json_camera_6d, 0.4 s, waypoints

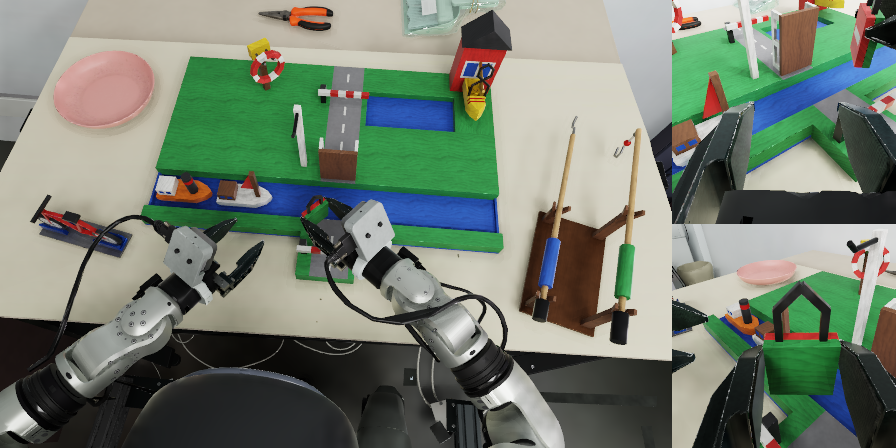R -24 -15 580, -71 -60 36, 70 -63 34, 37. L -127 16 587, 60 -62 51, 78 57 -23, 48. Camera 660, 0 -42 -91
{"right": {"position": [-0.024, -0.015, 0.580], "rotation": [-0.025, -0.495, -0.869, 0.700, -0.629, 0.338], "gripper": 0.037}, "left": {"position": [-0.127, 0.016, 0.587], "rotation": [0.146, -0.538, -0.830, 0.784, 0.574, -0.234], "gripper": 0.048}}

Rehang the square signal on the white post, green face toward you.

{"right": {"position": [-0.045, -0.060, 0.595], "rotation": [-0.005, -0.503, -0.864, 0.942, -0.293, 0.165], "gripper": 0.000}, "left": {"position": [-0.201, -0.021, 0.625], "rotation": [0.147, -0.744, -0.652, 0.934, 0.322, -0.157], "gripper": 0.047}}
